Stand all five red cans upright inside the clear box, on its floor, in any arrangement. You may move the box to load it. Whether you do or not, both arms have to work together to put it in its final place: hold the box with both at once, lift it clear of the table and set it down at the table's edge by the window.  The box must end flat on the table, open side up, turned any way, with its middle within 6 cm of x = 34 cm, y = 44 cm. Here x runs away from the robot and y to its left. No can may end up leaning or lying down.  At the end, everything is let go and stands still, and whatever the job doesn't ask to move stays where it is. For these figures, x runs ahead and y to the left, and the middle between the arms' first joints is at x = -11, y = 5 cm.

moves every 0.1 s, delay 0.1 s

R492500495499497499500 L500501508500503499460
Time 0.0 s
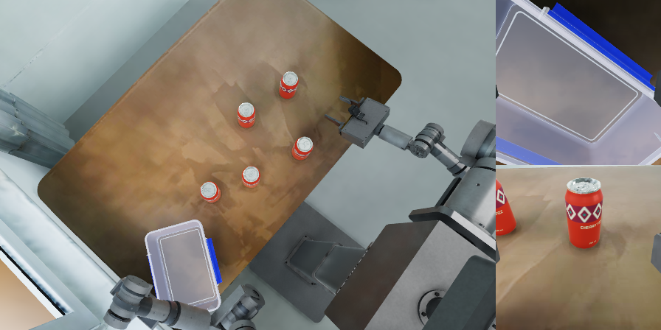C579 R572787358426536557562503579081e697764275 L428785205498600503421497562080e488760190

R485499490499495499500 L498500518501507498460
R471498482498491497500 L498500533501512497472
R460498474497487496500 L497501544501516496487e482487505
R453494472498486496500 L498501551501518494495e477482506
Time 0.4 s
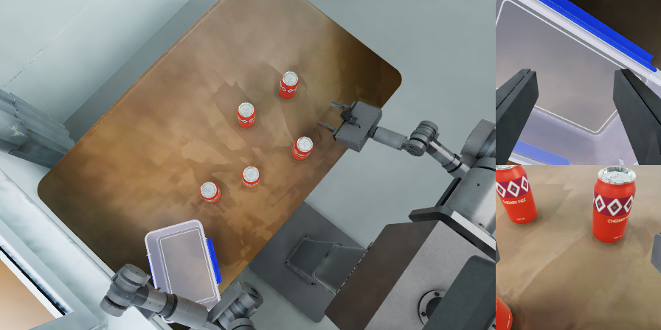C579 R561788350421543544550503586081e692768282 L429787218505600504432501574035e484756193

R450495471498485495500e459525526 L495501550499519494500
R448493470498484496500 L496501553499519494500
R448494470498485496500 L497500554499520494500
R448493471499485496500 L496501548499518495500e471463512
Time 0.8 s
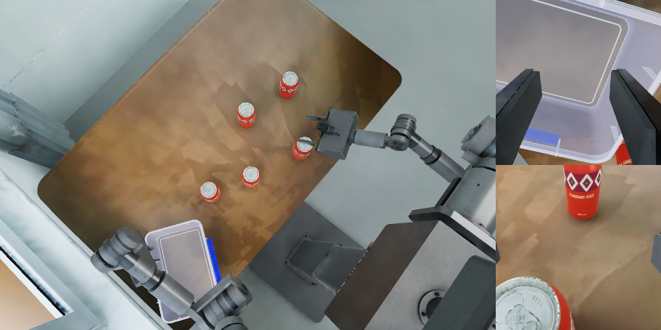C579 R541789335418553524529502596081e674777294 L427790239516599499456508589035e475745198

R447493470499484496500 L496503542499515496500e471460510
R447493470499484495500 L494507523499509499500
R447493470500485495500 L497508509499504500500
R447492469500485496500 L499505504
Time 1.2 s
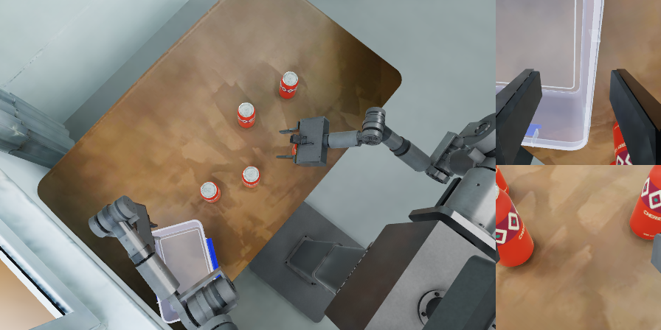C579 R521789321421561503505501600081e649781304 L427794251520598495470511595035e468735201

R447493468500484495500 L498499502
R446492468501484495500 L498498502e491499493
R447492467501484495500 L499498502e490500492
R447493467502484495500 L496498498
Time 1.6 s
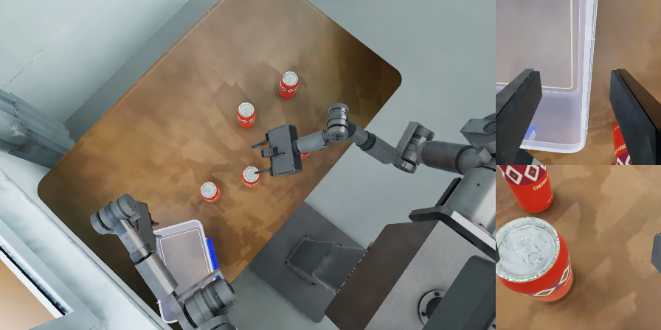C579 R501790307429569486481501598081e623778311 L427795252520598495470511595035e467734200

R447493467502484496500 L497498500
R453496469501487496500 L500499502
R457499473501489497500
R469503481501493499500 Le491499493
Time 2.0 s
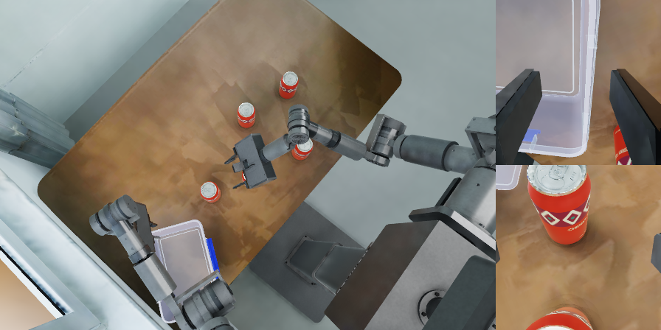C579 R482791295439575474461500592081e602771312 L427794252520598495471511595035e465734199

R480507489 Le491499492
R491505493 L497500497
R498500496
R499498498
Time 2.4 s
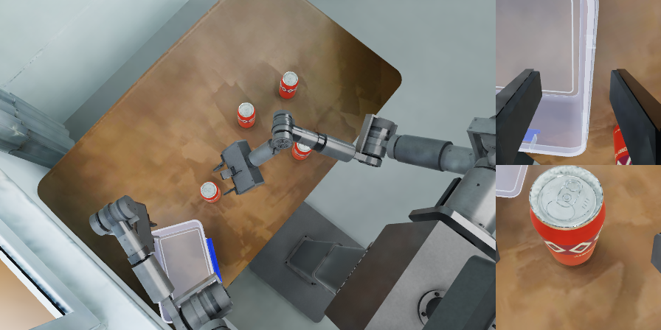C579 R477793292439575474460500592081e596768311 L426794252519598495470511595035e464734198

R499498499
R499498498
R499499498
hold
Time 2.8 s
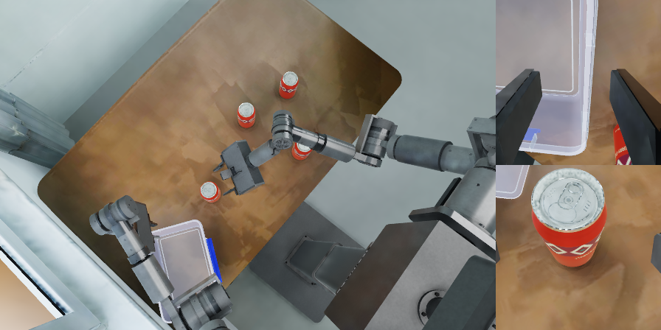C579 R477793292439575474460500591081e596768311 L426794252520598495471510595035e464734198

hold
hold
R495506497 L500508500
R489513494 L500517500
R482522488 L501527499
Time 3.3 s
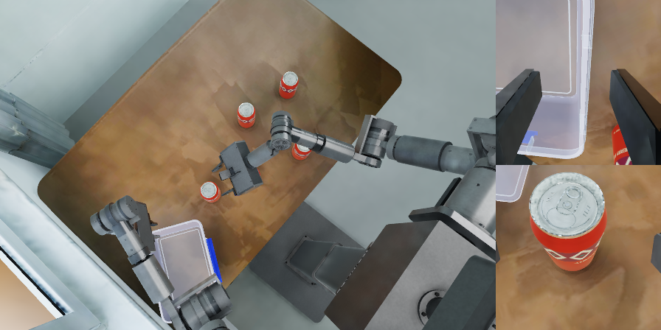C579 R474795291439575473460500592081e595768310 L426797252519598496470510595035e464735197

R476528485 L501534499500501499500
R482522487 L502527499
R489514490e492495502 L501516498
R493509494e495496506 L500510499e495501495
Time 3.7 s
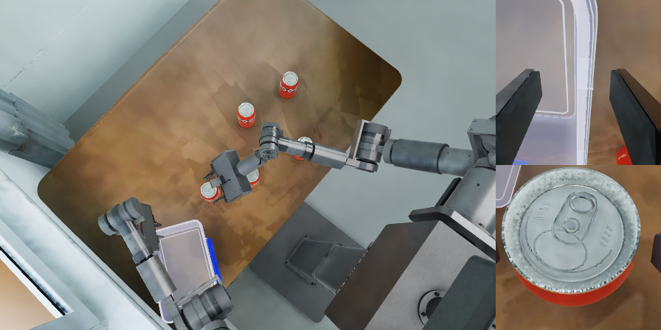C579 R466804285439574473460500592081e592766307 L427808252520598496471510595035e464736196

R496507498 L501507500e494500494
R498503500500500500460 L498504498499501501466
R500500501500500500460 L499501498499501501466
R500500500500500500460 L500500500500500500487
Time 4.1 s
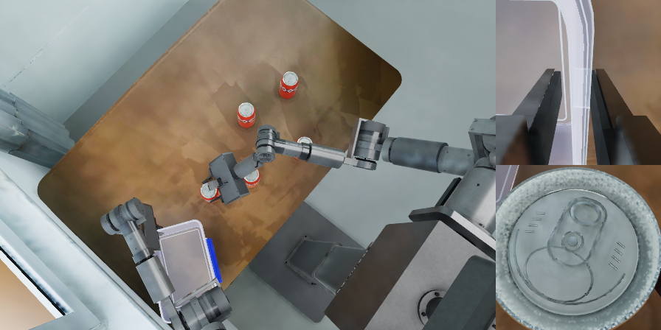C579 R466806285439575473460500592065e590765308 L427810252520598495472510595002e463736195

R500500500500500500460e499498508
R500488500500500500460e497496511
R500477503
R503455504 L501494503500498500500e495498497
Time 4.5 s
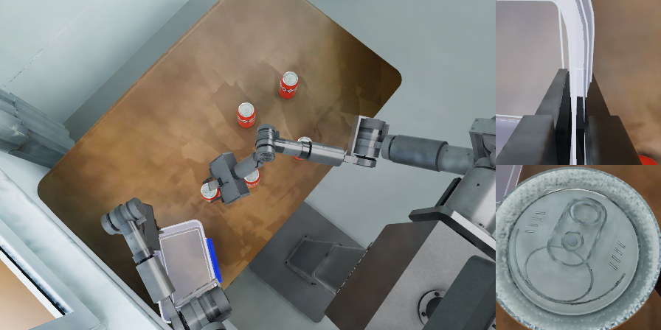C579 R466802285440575473459500591065e589764311 L427810252520598495472510595002e463736195

R508439507 L502489505500497500500e494496498
R515437516501502501490 L504491513500492501500
R523441522 L509495522500486500500
R522460520500502501490 L514495527500484500500
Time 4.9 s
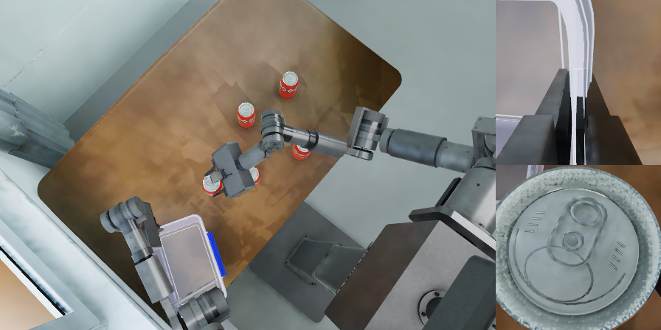C579 R473777290440576474461500592065e587761316 L428807257520598497459511591001e463734197

R517477517 L516494528501482500500
R509491509e505499513 L519495528501482499500
R502498502 L520496526500482500500
L521497524500483500500e508504505
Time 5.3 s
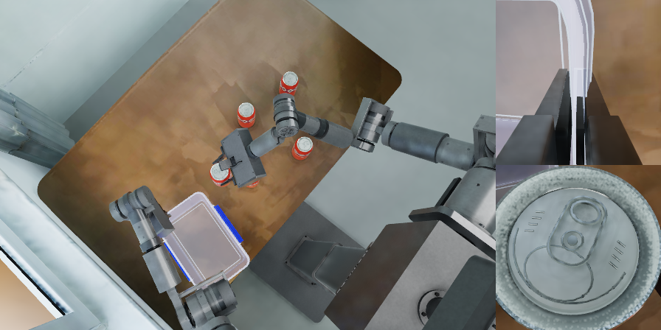C579 R478771296439575476462500593065e589760321 L435805268519598503434510575002e467734202

L521499523501484500500e506505502
L514507514500489500500
L511513509500493500500
L506512504500496500500
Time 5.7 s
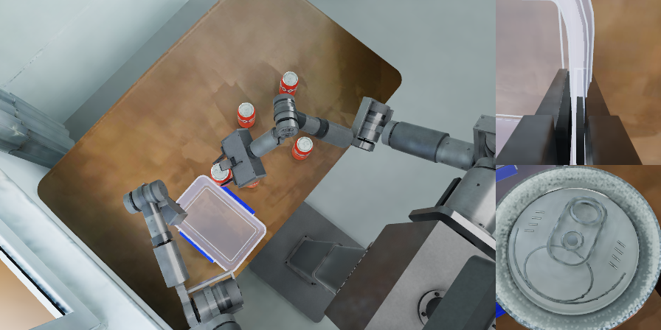C579 R478771295439575475462500593065e589760322 L441808275518598507421510561002e470735203

L503510501
L501505500500500499532e493498496
L501501500500500500532e493498496
L497500498500501501515
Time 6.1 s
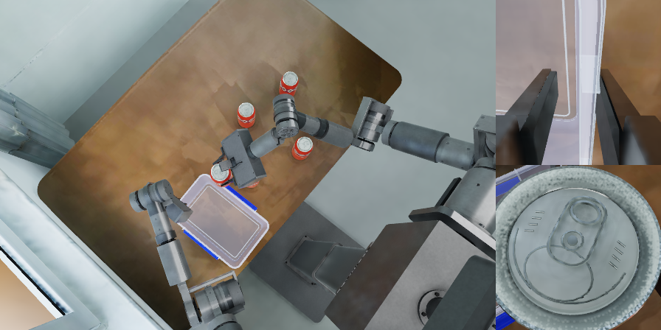C579 R478771295439575475462500593065e589760322 L443810276519598508421510561033e470736203

hold
hold
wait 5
R493500493 L500491500
R486501487 L500481500
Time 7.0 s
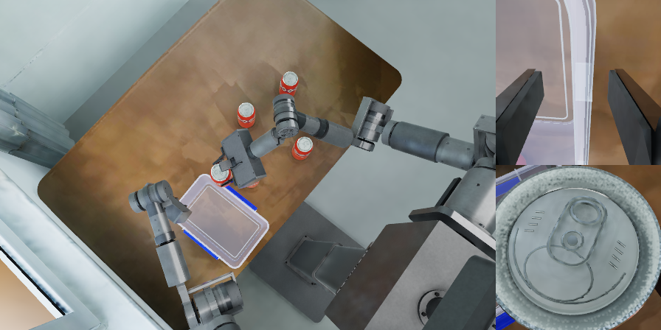C579 R476771295439575476463500593065e587759320 L443809276518598507422510561033e469735203

R475502475 L498466500500504501500
R467503466 L497454499500509501500
R476511472 L493463496501522502500e482477500
R486518482 L489476492501534503500e480476498
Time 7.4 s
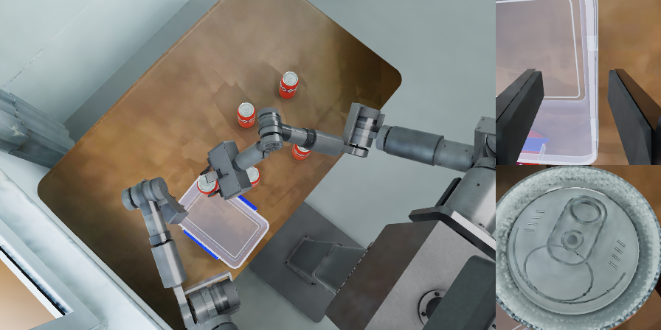C579 R466773283438575475462500593065e582757315 L443793275519598505435509575033e466731203

R495536493 L485487487500537505500
R500551498 L488493490501537504500
R503556499e518515500 L489497489502537503500
R503554499e516513501 L489499489502538503500
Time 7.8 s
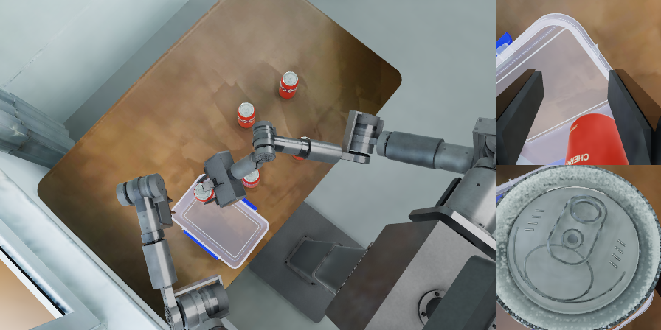C579 R464789282438574475462499593065e584760311 L438790271515599497481505598033e461725202

R503539501 L489500488502538502500
R503525500 L489500488503537502500
R501514500 L488500488503537502500
R501509500 L489501488503538501500
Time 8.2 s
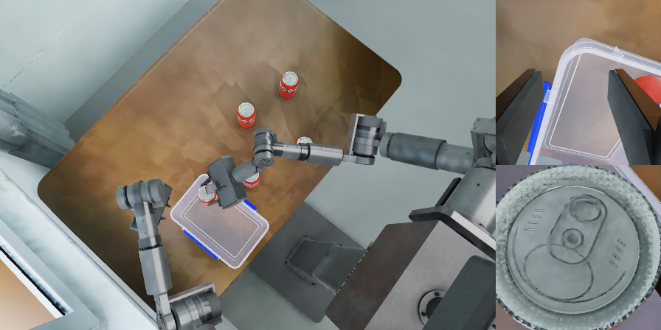C579 R464804282439575475462500593065e589763311 L434790266508599495547501588033e456724197

R500504500500500500516 L489500488503538501500
R501502500500500500516 L489500488503537500500
R501491500500500500510e498497510 L489500488503537499500
R500482500e496494512 L488500487503537500500
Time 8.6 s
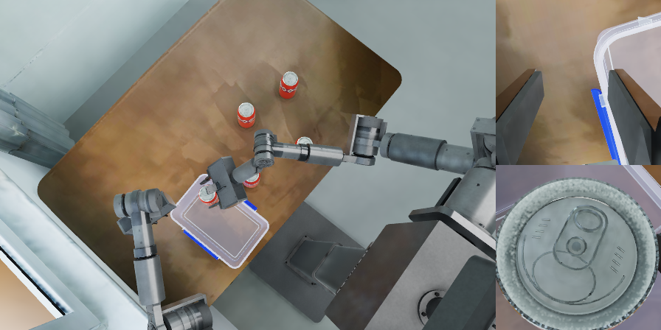C579 R464803281438575475463501593081e589763312 L430790261506600496589496546033e451724191

R509472505502500500500 L489500487502538499500
R518465509501501499500 L489500488502538498500e493499490
R535472517501501497500 L488499489502537498500e494499492
R551481524502501495500 L490500489502537498500
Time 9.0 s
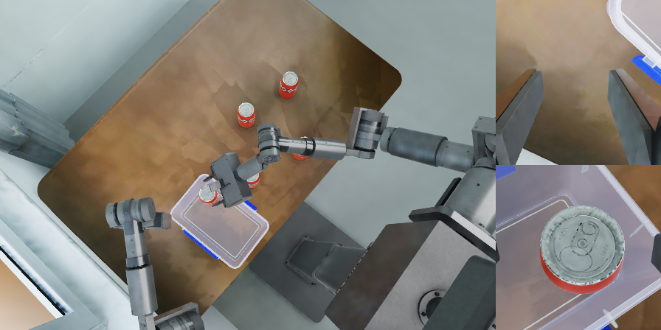C579 R473790285440577476463500593081e591763318 L426789256507600496599493486033e448723186

R557491528503502495500 L491502489501535498500
R558496529503503495500 L490504489500533498500
R558500528502502495500 L493509493500521498500
R557502527502502495500 L496513496500508499500
